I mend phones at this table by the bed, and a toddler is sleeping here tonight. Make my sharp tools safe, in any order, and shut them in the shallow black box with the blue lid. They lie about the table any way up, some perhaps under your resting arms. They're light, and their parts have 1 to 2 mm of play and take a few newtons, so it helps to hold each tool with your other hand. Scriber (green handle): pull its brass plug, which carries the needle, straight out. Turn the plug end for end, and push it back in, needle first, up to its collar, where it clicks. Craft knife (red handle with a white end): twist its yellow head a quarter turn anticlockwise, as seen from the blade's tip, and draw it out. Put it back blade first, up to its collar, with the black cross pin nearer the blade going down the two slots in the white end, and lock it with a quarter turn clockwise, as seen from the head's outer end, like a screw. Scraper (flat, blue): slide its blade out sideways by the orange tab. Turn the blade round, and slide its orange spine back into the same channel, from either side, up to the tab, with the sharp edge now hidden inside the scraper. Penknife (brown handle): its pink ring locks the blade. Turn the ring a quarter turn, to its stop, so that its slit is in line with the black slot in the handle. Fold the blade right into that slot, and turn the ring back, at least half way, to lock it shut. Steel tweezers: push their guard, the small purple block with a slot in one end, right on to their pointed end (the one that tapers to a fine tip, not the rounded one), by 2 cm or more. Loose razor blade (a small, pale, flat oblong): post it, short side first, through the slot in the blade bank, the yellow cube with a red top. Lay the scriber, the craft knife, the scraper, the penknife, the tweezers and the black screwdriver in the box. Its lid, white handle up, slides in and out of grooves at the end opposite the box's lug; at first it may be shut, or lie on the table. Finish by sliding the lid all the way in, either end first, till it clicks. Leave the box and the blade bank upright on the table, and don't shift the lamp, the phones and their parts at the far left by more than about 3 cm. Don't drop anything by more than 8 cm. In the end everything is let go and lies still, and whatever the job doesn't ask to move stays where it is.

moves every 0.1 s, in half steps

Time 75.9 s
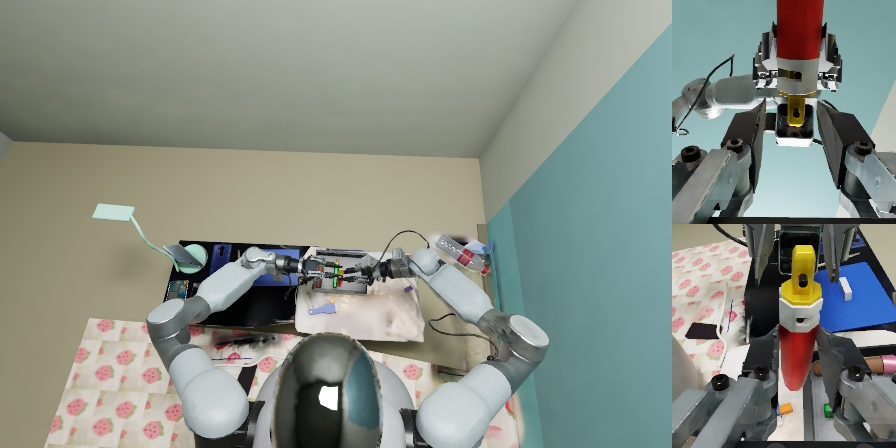C565 R505797336408539498506519598022e620730269 L506785337599497487513518598031e391736280

R498504502510500495490 L435504510490496505500
R496510504517498490490 L417508509483494510500
R493518509534492481490 L424516501464488519500
R491528515550488471490 L439520493446484525500
